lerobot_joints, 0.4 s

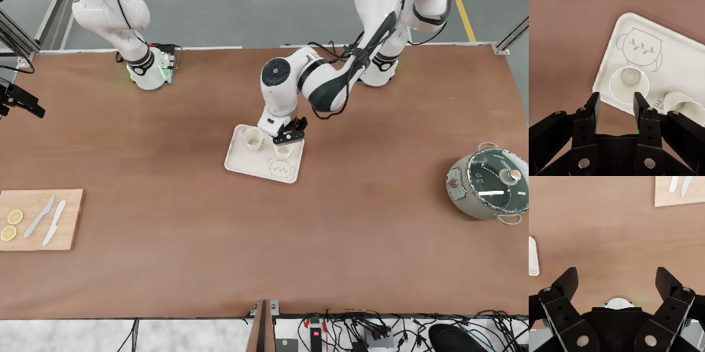R joints 0 -7 -5 -95 1 86 0, 503 -565 488, -3 2 -100, -9 -100 -2, 88. L joints -30 21 -20 -103 12 114 -64, 419 98 197, -4 15 -99, 16 -97 -16, 42. Camera 862 20 1039, -33 -1 -94, 0 100 -1
{"right_j1.pos": -0.1, "right_j2.pos": -6.8, "right_j3.pos": -4.8, "right_j4.pos": -94.8, "right_j5.pos": 0.5, "right_j6.pos": 86.3, "right_j7.pos": 0.3, "right_grip.pos": 100, "left_j1.pos": -30.3, "left_j2.pos": 21.2, "left_j3.pos": -20.0, "left_j4.pos": -103.1, "left_j5.pos": 12.0, "left_j6.pos": 114.1, "left_j7.pos": -64.5, "left_grip.pos": 47}

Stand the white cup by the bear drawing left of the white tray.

{"right_j1.pos": -0.1, "right_j2.pos": -6.8, "right_j3.pos": -4.8, "right_j4.pos": -94.8, "right_j5.pos": 0.5, "right_j6.pos": 86.3, "right_j7.pos": 0.3, "right_grip.pos": 100, "left_j1.pos": -34.1, "left_j2.pos": 28.6, "left_j3.pos": -19.5, "left_j4.pos": -99.0, "left_j5.pos": 15.4, "left_j6.pos": 117.1, "left_j7.pos": -69.5, "left_grip.pos": 48}
